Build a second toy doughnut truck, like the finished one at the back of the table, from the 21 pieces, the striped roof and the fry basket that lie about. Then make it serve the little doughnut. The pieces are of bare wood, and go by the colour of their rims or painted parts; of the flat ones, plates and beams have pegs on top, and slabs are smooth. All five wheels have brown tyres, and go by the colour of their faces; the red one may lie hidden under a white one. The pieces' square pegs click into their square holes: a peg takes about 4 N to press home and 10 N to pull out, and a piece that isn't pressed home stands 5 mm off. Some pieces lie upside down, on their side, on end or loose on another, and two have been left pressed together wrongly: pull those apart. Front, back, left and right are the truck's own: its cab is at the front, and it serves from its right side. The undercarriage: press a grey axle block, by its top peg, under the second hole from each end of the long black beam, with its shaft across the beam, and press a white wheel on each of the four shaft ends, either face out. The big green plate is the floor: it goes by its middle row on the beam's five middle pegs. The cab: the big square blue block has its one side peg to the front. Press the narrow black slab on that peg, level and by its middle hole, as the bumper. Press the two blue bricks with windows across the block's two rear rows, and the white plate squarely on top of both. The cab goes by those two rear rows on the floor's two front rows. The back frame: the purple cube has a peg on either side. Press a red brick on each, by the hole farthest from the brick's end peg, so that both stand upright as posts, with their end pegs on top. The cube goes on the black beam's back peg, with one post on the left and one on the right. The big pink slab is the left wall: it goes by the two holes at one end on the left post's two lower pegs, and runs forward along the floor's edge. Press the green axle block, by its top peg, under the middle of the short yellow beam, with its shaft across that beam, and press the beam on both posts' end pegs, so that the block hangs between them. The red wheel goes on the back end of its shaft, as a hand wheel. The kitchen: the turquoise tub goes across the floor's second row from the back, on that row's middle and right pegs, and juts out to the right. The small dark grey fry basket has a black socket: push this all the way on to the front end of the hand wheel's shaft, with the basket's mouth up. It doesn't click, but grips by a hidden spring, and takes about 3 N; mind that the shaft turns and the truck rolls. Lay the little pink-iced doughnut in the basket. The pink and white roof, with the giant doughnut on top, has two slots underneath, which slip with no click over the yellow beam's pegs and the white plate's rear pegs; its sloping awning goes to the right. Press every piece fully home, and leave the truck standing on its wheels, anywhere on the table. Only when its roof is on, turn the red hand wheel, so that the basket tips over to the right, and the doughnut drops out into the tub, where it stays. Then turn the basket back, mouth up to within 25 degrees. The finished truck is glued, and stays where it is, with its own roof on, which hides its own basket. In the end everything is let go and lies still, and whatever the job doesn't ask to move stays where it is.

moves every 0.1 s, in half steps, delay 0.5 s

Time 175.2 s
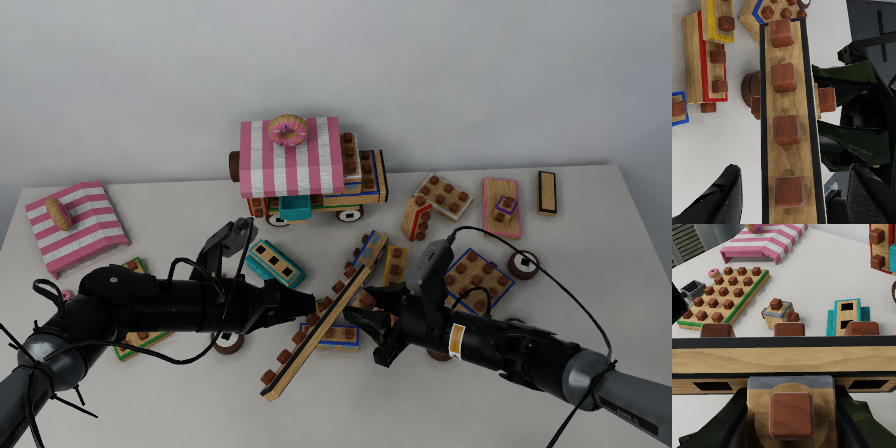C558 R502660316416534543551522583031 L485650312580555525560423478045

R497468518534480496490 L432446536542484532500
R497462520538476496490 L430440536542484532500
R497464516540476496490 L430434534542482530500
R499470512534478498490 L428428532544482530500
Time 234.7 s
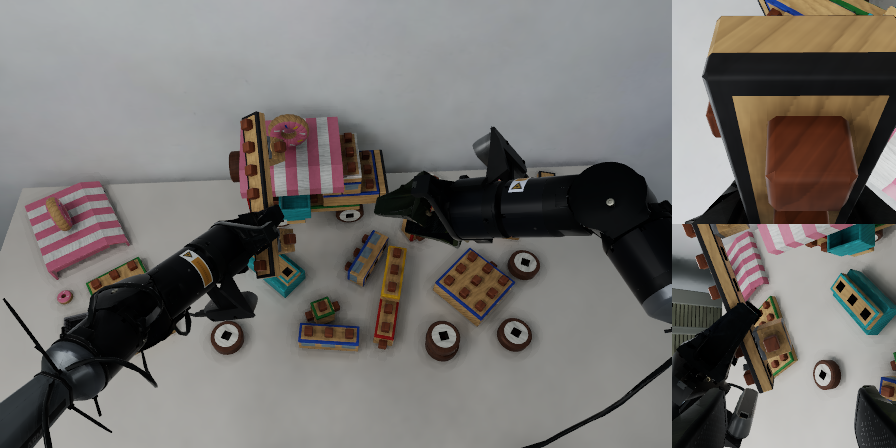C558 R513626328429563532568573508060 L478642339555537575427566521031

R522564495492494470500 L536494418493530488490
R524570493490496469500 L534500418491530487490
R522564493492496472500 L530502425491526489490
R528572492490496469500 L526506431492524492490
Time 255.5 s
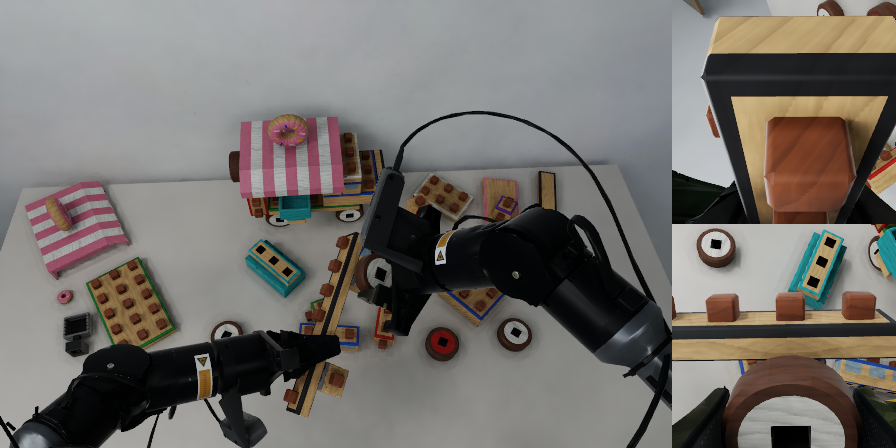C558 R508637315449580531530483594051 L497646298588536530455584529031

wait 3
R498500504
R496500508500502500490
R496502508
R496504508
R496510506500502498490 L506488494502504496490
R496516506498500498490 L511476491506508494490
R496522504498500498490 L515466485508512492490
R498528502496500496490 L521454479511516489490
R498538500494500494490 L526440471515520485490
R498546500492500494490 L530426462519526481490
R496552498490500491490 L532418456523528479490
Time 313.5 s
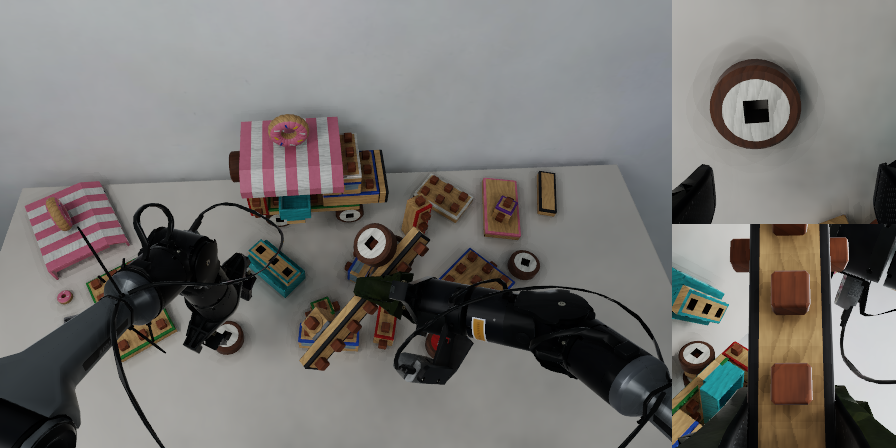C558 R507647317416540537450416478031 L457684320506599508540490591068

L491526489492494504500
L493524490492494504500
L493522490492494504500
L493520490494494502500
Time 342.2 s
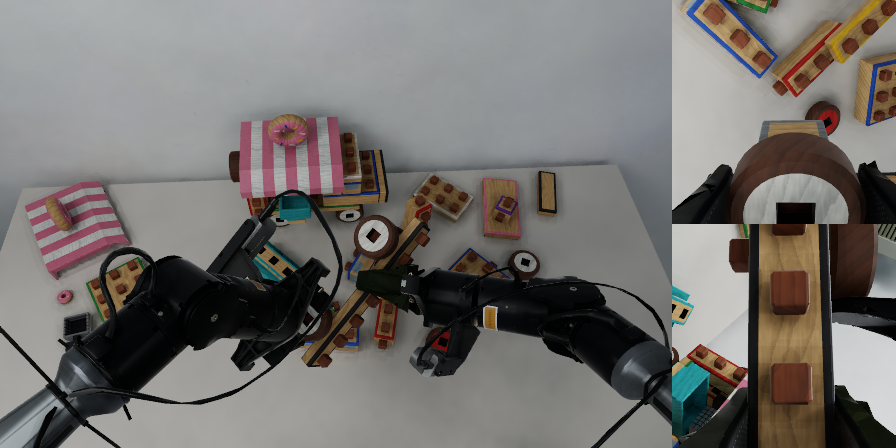C558 R506641316409530529462412471031 L491650306541587528562451562061

R503516510502502492490 L500488498
R503516510502502492490 L500488500
R503516510504502492490 L500488500
R504518508504502492490 L498480496
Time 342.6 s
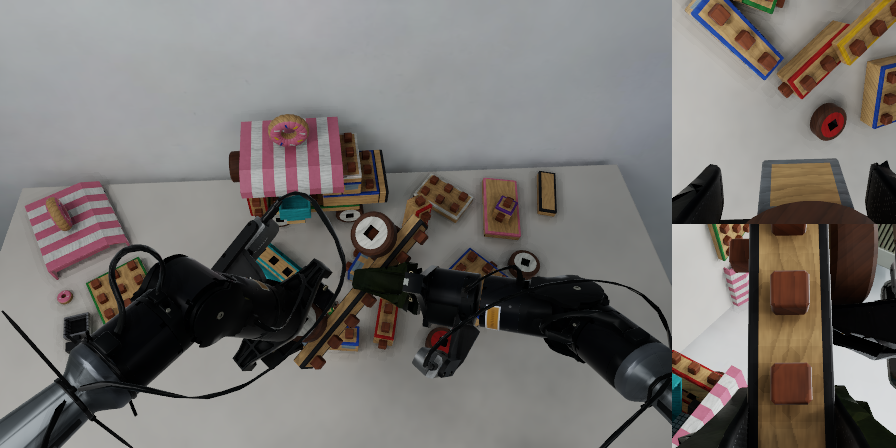C558 R505638315408527528465411471031 L491650307540587527562452562061

R504518508504502492490 L496474494
R506518508504502492490 L490462491
R506518508504502492490 L487450489504500496500
R504518508504502492490 L485446489506500494500
R504518508504502492490 L482448491506500494500
R506518508504502492490 L484456495506500496500
R505520510505502490490 L486462495504498496500
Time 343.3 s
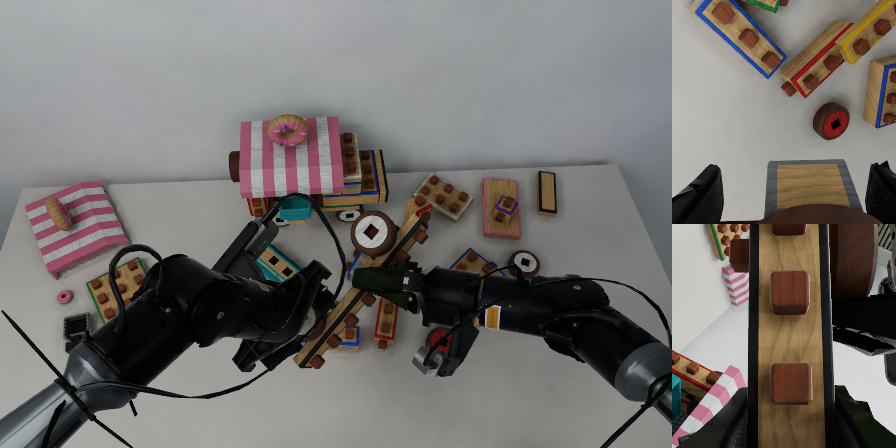C558 R505638315408526528466411471031 L490649305540588526563453562061

R505520510503502490490 L496464498511502491500
R505520510503502490490 L502464500515504485500
R505520510503504490490 L508456502525508477494
R505520510505504490490 L514452507532510470494
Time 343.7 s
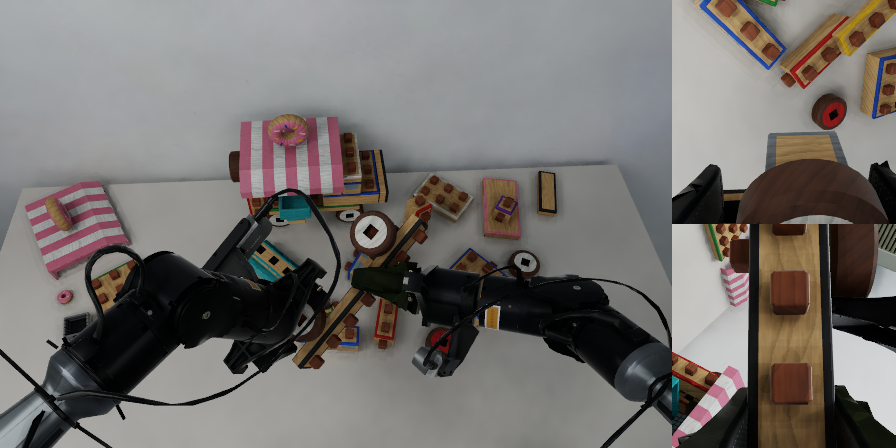C558 R505638315408526528466411471031 L488645304540588526563453562061

R505520510505504490490 L511444511540508466492
R505520510505504490490 L507438514544506464494
R505522510505502490490 L501426522550500465492
R505524510503502490490 L497416528554496465493
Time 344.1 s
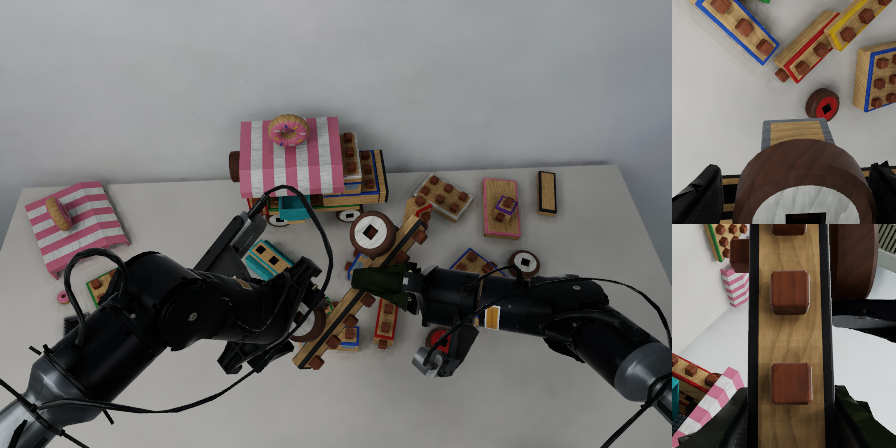C558 R505638315408526528466411471031 L489642303547583530561445557058

R505526510496504492490 L484404535560490465493
R505530510490506493490 L474392541564484463490
R507532510484508495490 L459386548568478468490
R507536510480508497490 L445380553572472470490
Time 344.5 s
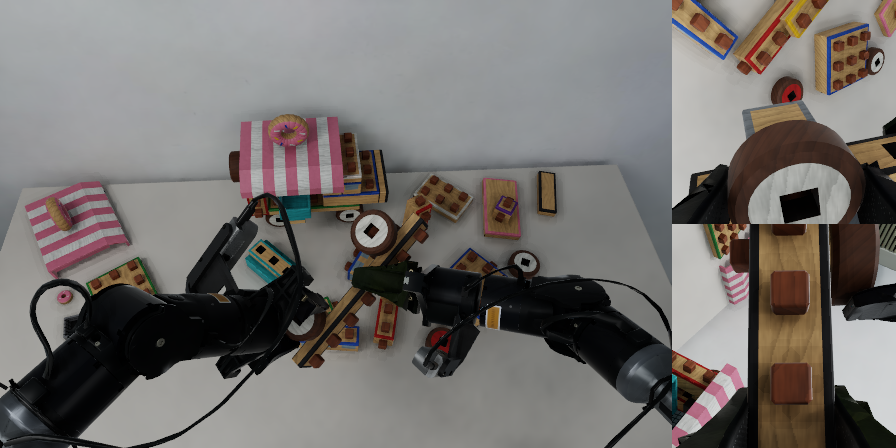C558 R505636315408526528465413466031 L490641303558572537556431546053

R515538527482516493490 L437380557569468476490
R522542543485524489490 L427384560565464479490
R523522555495528488490 L429392560557464483490
R519500561513526483490 L448412537543474486500
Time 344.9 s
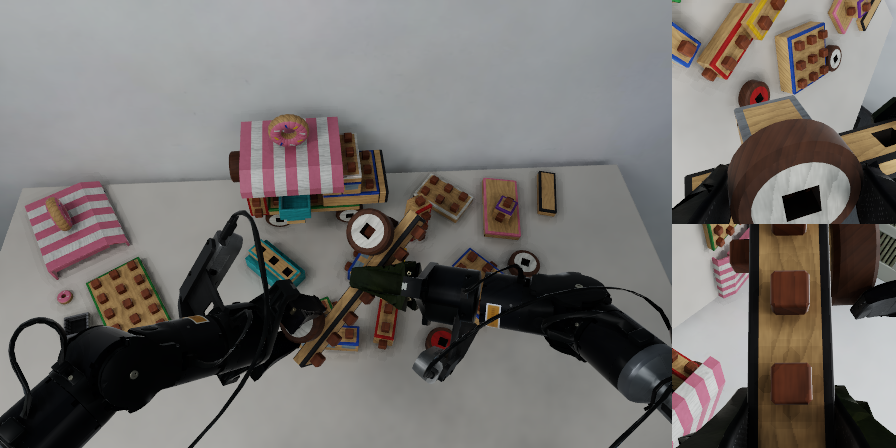C558 R504634315407525528465416459031 L489639302565561546548421537053

R517478563523524483490 L467444516526484491500
R513450559525522489490 L480468491514494497500
R513438553526522493490 L487474475508502496500
R515436553524524495490 L492474464506506496500
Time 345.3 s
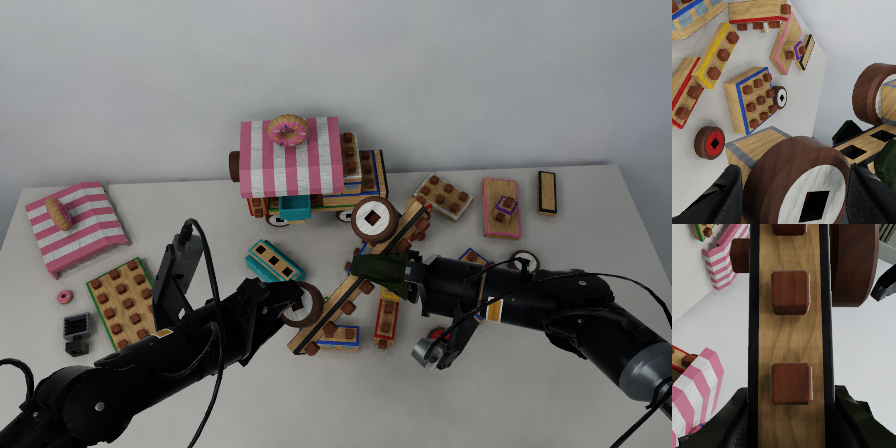C558 R505633318408523532467411469031 L482629310562540567537409519043

R519434549524524495490 L495468442508514496500
R522430547524524497490 L496464426508516494500
R522428545522524499490 L494460416508518494500
R522426541522526501490 L499462414507518488500
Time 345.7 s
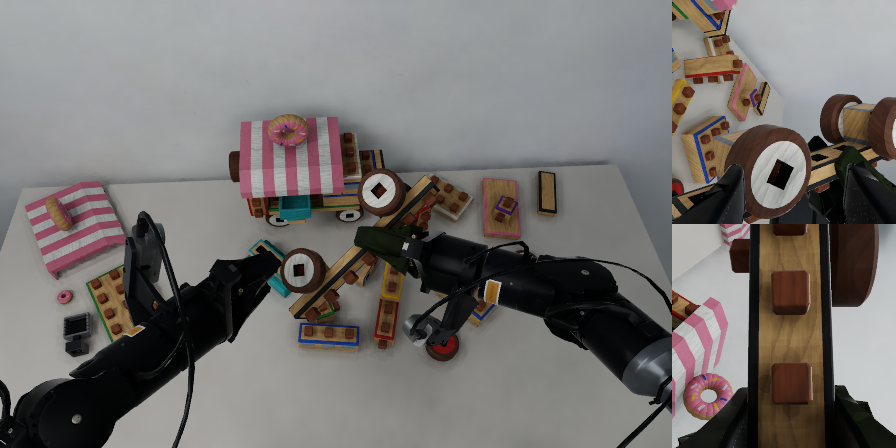C558 R506623326413520545461417462031 L479623310560531573533406513043

R524424537520526501490 L502466416505518484500
R526424533520526501490 L506468418503518478500
R526422529516526505490 L510472432497514474500
R525422525514526509490 L511476445492512472500
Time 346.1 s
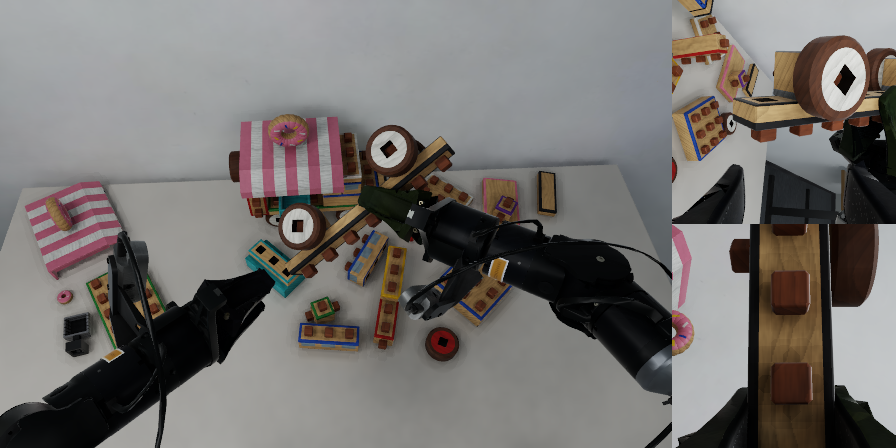C558 R507611330416513553460420456031 L479619301567528569531405508043

R523422523509526513490 L510474454490510469500
R515422517501522520490 L512480465486506467500
R506422508494518530490 L514480467480506463500
R506450508493514520490 L507482480486502471500
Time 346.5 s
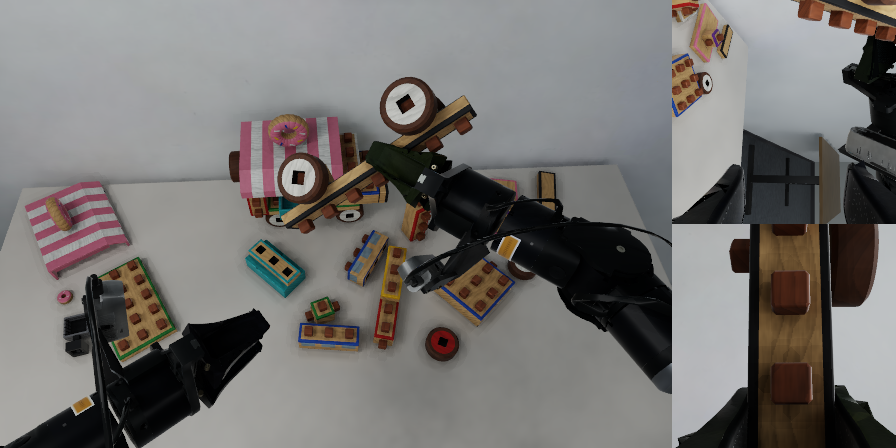C558 R509595333421501561461422451031 L481614287576521561522403506043

R511474519487518517490 L507486480482502471500
R518492529481524515490 L509490476478504469500
R539510550479536509490 L512496469472508466500
R561522565480548503490 L512498467468508466500
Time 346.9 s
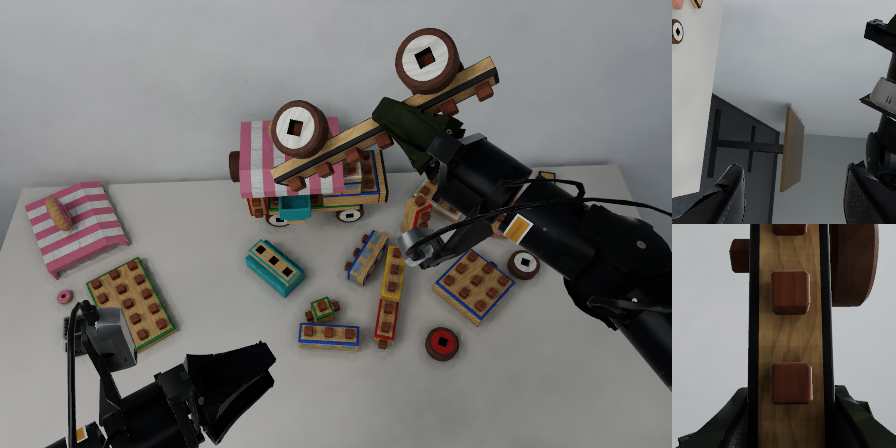C558 R509582332425491565469418452031 L484614281582516555509401514043

R576534570480554497490 L511502473466506468500
R584538569480556495490 L511504479462504470500
R571536554478548501490 L499504512467490476500
R558532537476542507490 L488502543475476481500
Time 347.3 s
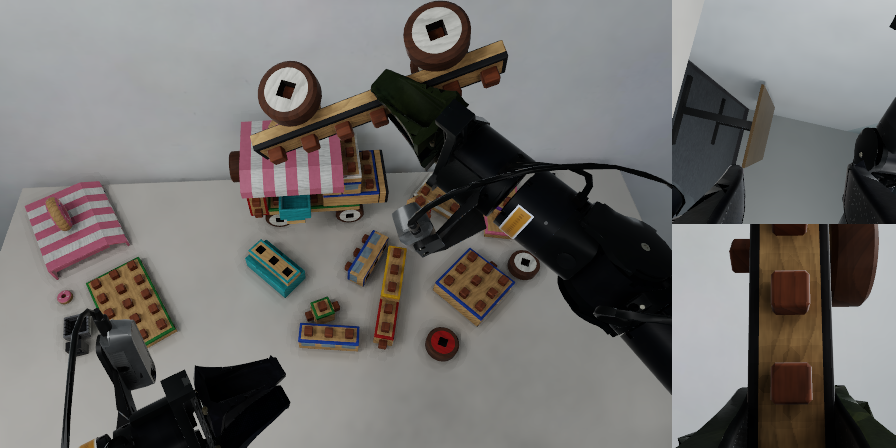C558 R510578333432488572478410463031 L488615276587511549495405530043

R525524515473528517490 L472500571485462485500
R502518502473516523490 L457498584493454490500
R498514502481510513490 L465494560498466492500
R496518500479510513490 L461498560498464496500
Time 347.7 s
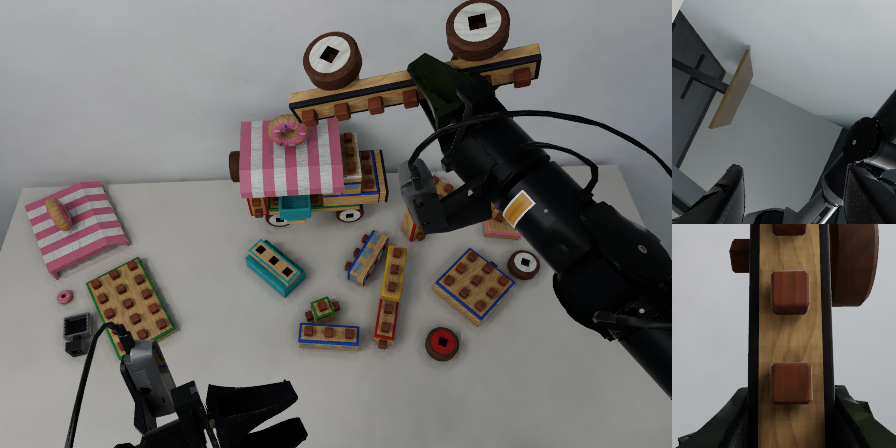C558 R520582340450495586473406479031 L490616273589508544485413548043

R494526498475512515490 L456504568498460498500
R496536496471514514490 L476526573492464506500
R502542498469516510490 L500542568487472513500
R506544502472516504490 L515546559485480515500
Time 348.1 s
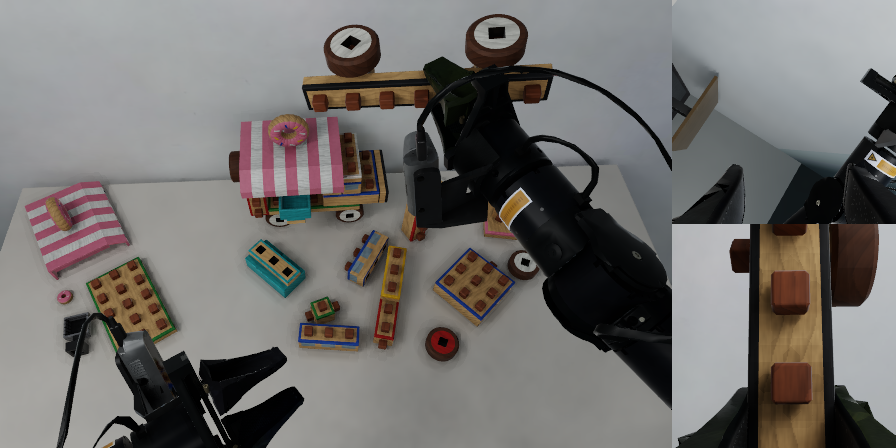C558 R520583339456501590487401494031 L486616283580507560470419549043

R504554500472516501490 L525544551487486515500
R500566496470514498490 L529544550489488517500
R498572494470512496490 L533544548491490518500
R492586492470510490490 L530538542493494516500
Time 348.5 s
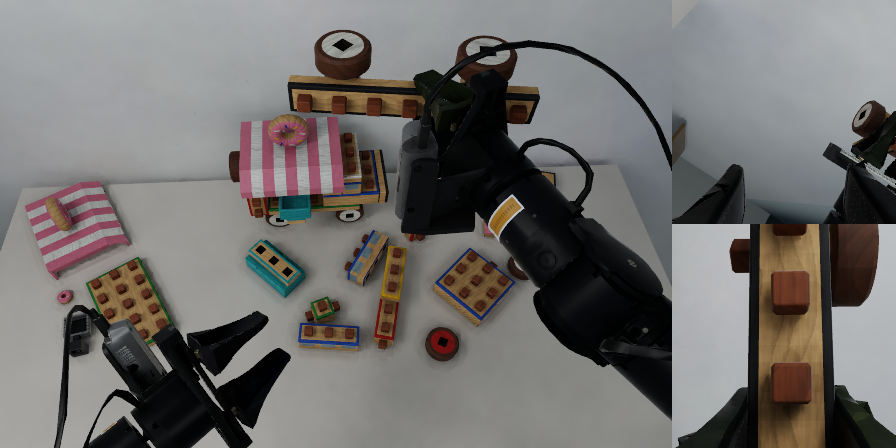C558 R517585336457508590501400509031 L484622294568513572465420548043

R488600491473506485490 L526534533493496514500
R487610489473504481490 L524532529495496514500
R487612489477500477490 L521518525498498508500
R487612489481498475490 L515508525
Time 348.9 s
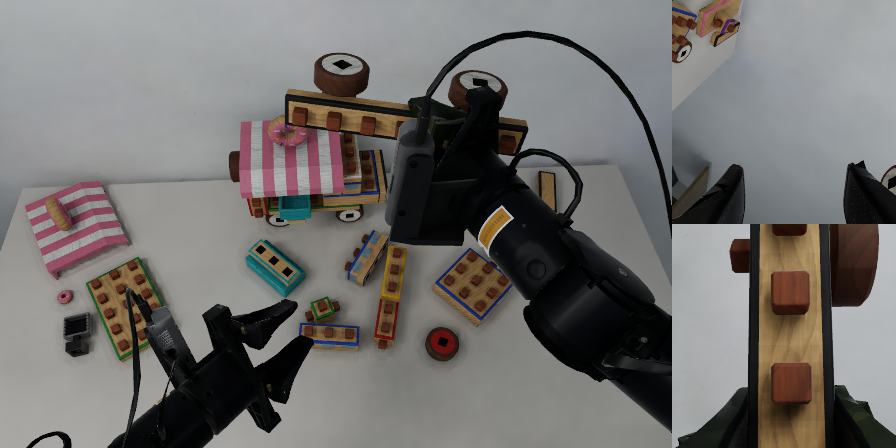C558 R515593332459520589510404526031 L491634302561530573472421555043

R489610489485496475490 L511500525502498502500
R494580496491498477490 L507492518
R492576494493496478490 L505490512
R491580489491492477490 L505488510
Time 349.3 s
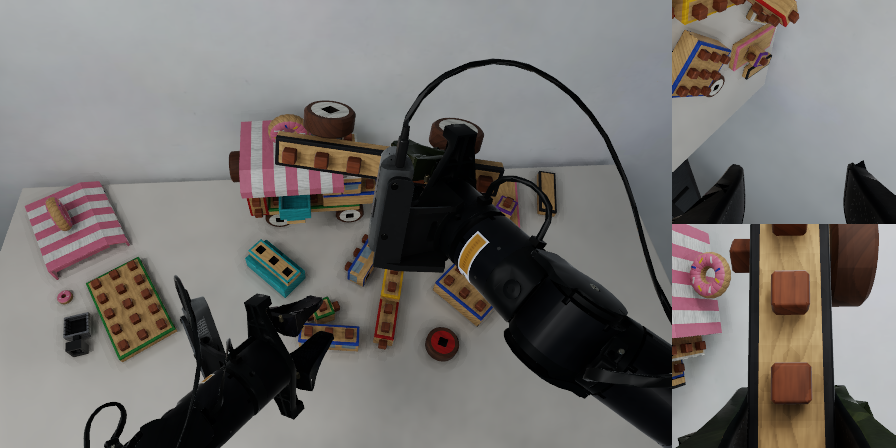C558 R512604328458532585508408539031 L495642305557539572478422559043

R489594483489490477490 L505488512
R495574490493492480490 L505486510
R497576488493492478490 L502484508
R499576486493492478490 L500484506
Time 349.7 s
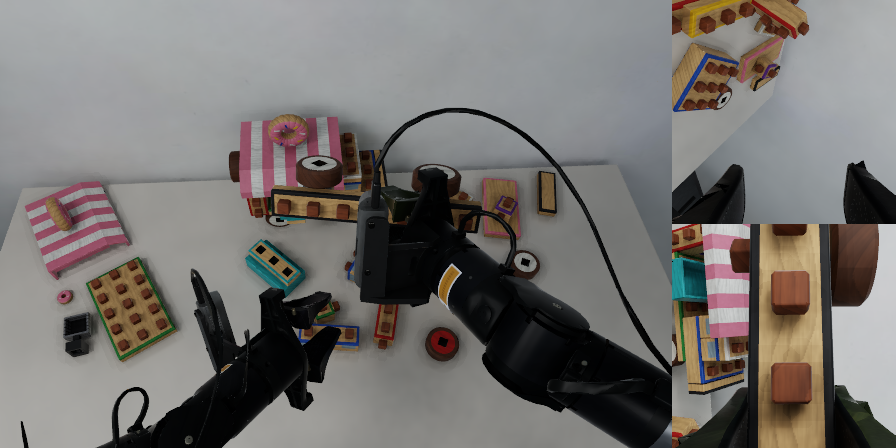C558 R510618325458543580501412547031 L496644308556540572479423560043

R499580484493492476490 L500484506
R503566488497494478490 L500484506
R504558492497494480490 L500484504
R504552494499494482490 L500484504
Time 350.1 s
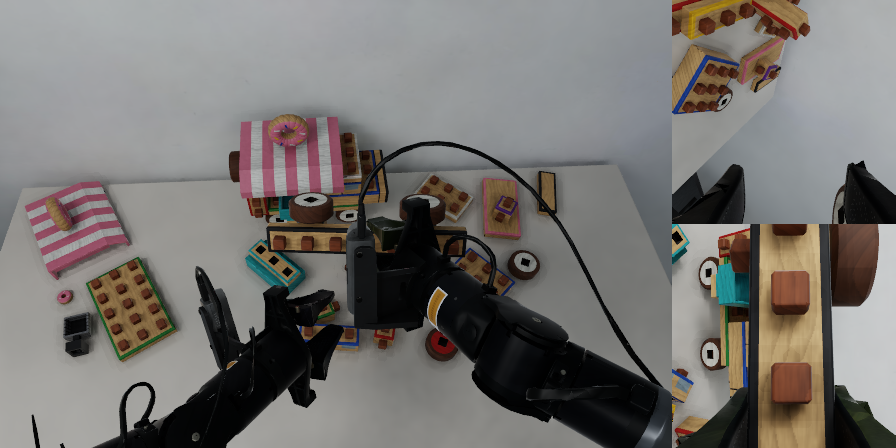C558 R508628321456550575495416553031 L497644308556540572479422560043

R506548494499494482490 L500484504
R506546494499496482490 L500484504
R506544496501496480490 L500482506506498496500
R506542496501496480490 L498480508506498496500
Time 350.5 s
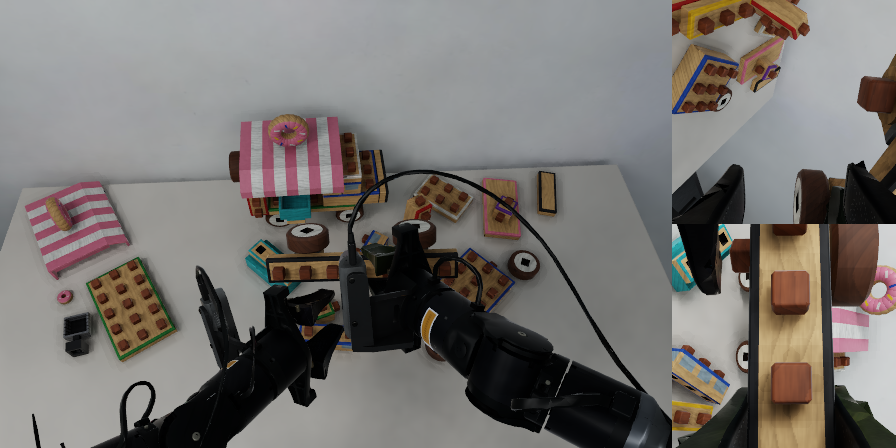C558 R508636318456555571491418557031 L497644309556540572479422560043

R506542494501494480490 L496478508506498496500
R506546492501492480490 L493476510508496498500
R506550492499492478490 L495474510508498498500
R507550490499492478490 L495470512510496497500
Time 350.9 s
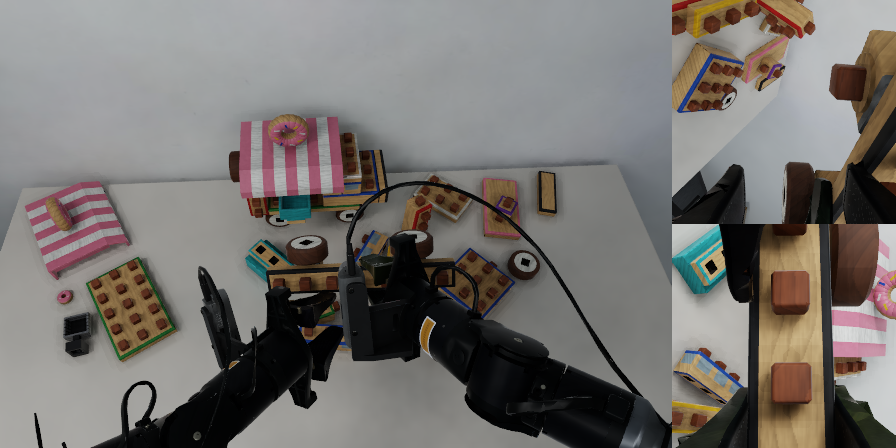C558 R508639317455556570490420559031 L497645308557542571480423561042

R506544492501492478490 L495466514510496497500
R506542494501492478490 L493466514510496497500
R506540494501492478490 L493464516512496497500
R506540494501492478490 L493462516512496497500
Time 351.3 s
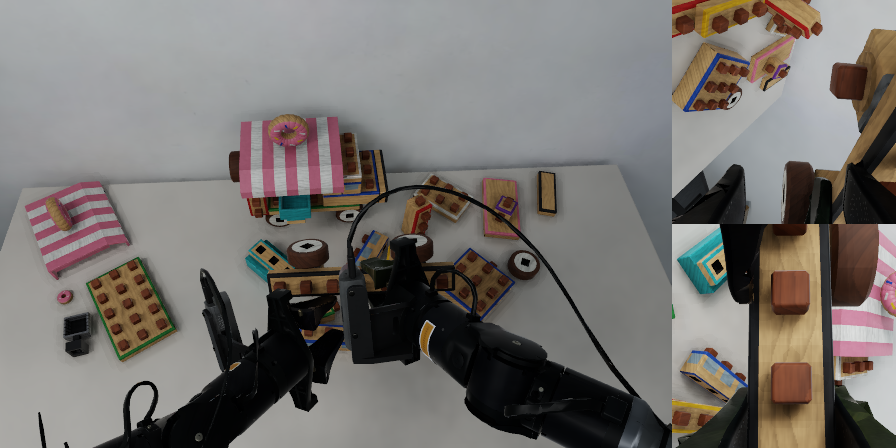C558 R508641316455557569490420559031 L497647307557543570480424562042

R506540494501492478490 L493462516512496497500
R506540494501494480490 L493462516512496497500
R506540494501494478490 L493462516512496497500
R506540494501494480490 L493462516512496497500
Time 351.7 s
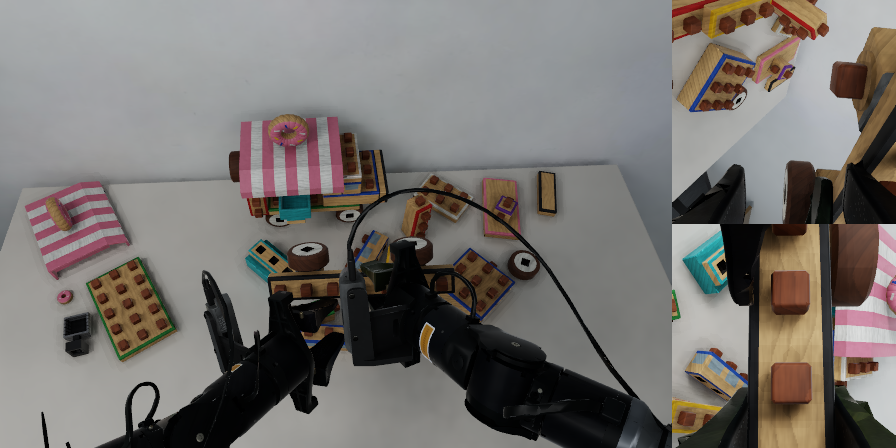C558 R508641316455557569490420559031 L498647307557543570480425563042

R506540494501492480490 L493462516512496497500
R506540494501492478490 L493464516512496497500
R506540494501492478490 L493466514510496497500
R506540494503492478490 L493468514508496494500
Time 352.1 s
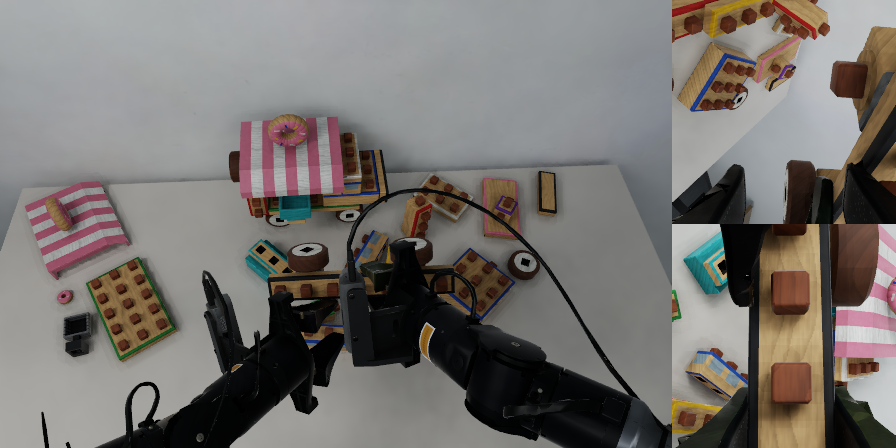C558 R508641316455557568490420560031 L498647307557543570481425563042

R506540494503492478490 L493468514508494494500
R506540494501492478490 L498490500504498496500
R506542494501492478490 L503506488500500498500
R506542494501492476490 L503510486
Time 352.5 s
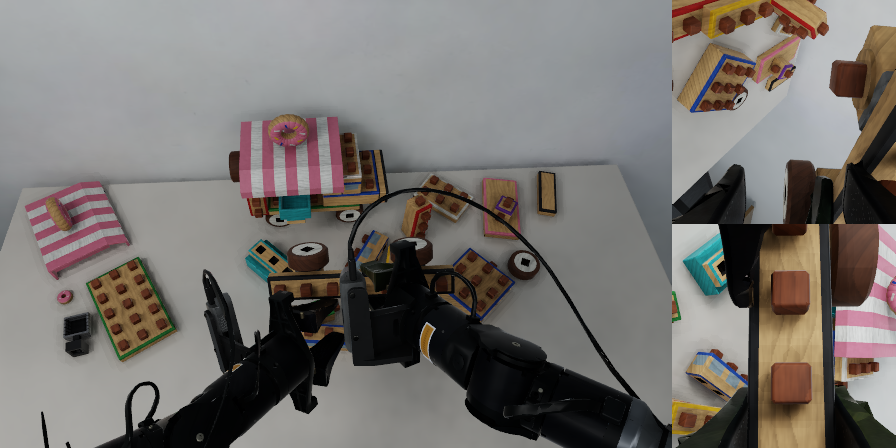C558 R508641316455557569490420560031 L498647307557543570482424562042

R506540494501492476490 L497512478
R508538496503494478490 L492514470
R510538499503494478490 L490514471
R512536503503496478490 L487508473
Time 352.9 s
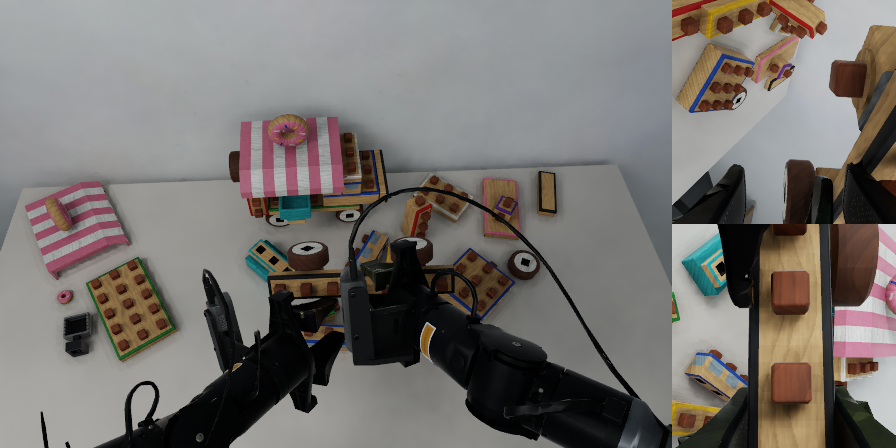C558 R508641316454557569490420560031 L498647307557543570481424562042

R512530505503498480490 L485510475
R510524507505498480490 L483512473494502502500
R512524507505498480490 L487518477492502504500
R514522509505498482490 L489522475492504504500
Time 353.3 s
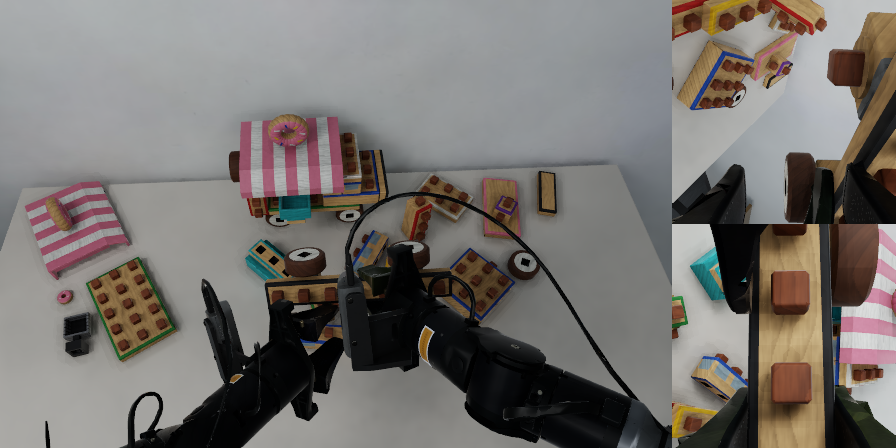C558 R507643314454558567488421560031 L497647305557540572480422560042

R514522509505498482490 L491522474492504504500
R514522509505498480490 L490520471492504504500
R514520509505498482490 L491520474492504504500
R514520509505498482490 L493524478492502504500
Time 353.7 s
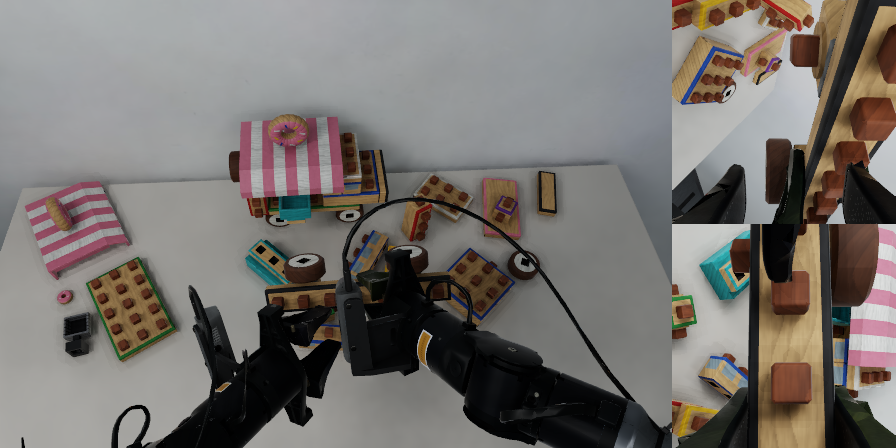C558 R507644314454559566487421561031 L495644303557539573478422558042

R514520509505500482490 L497526482492504504500
R512520509505498482490 L499526484494504504500
R514520509505500482490 L499526484494504504500
R513520511505500482490 L499526484492504502500
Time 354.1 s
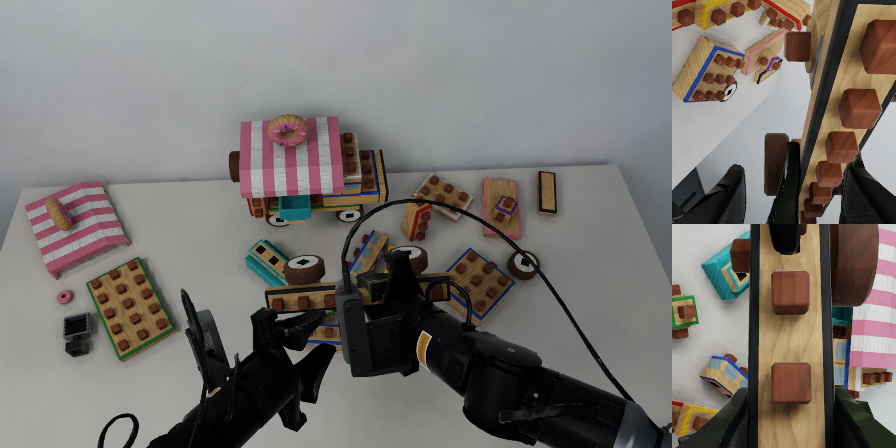C558 R507644314454559566486422560031 L494643301557539572479422559042

R513520511505500482490 L499526484492504502500
R513520511505500482490 L499526484492504502500
R513520511505500482490 L501526484492504504500
R513520511505500482490 L501526484492504504500
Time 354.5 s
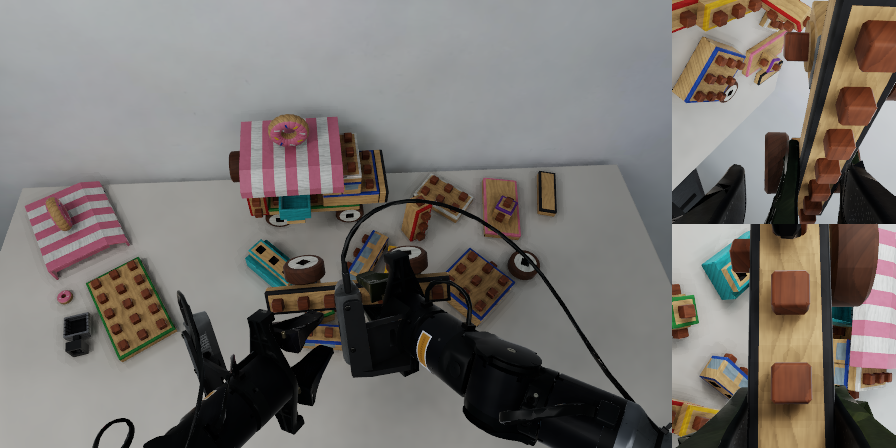C558 R507644314454559566486422560031 L494643301556539573479422559042

R514520509505500482490 L501522486494504502500
R514516509505500484490 L503518486496504502500
R512510505503500488490 L503518486496504502500
R508508502502498492490 L505516488496504502500
R508508502502500492490 L503516490
R508508502502500492490 L503514490
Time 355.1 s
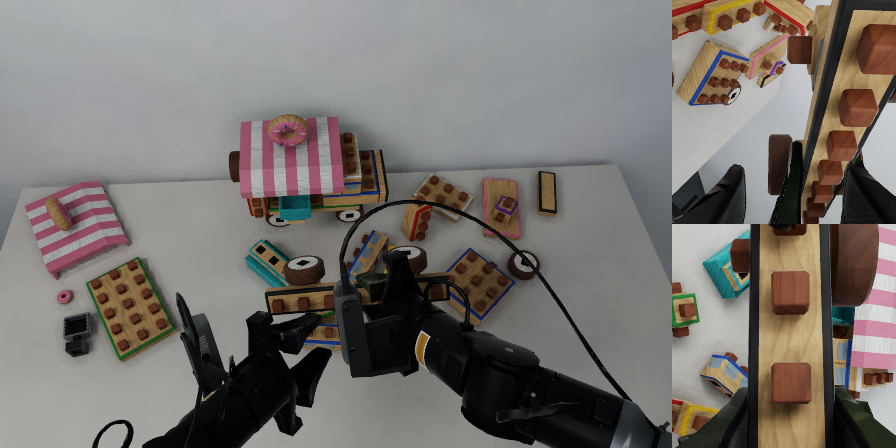C558 R507645314455560566484422560031 L493644301556540572479423560042

R508508502500500494490 L503514490
R508508502500500494490 L503514490
R508508502500500494490 L503514490
R506508502500500494490 L503514490
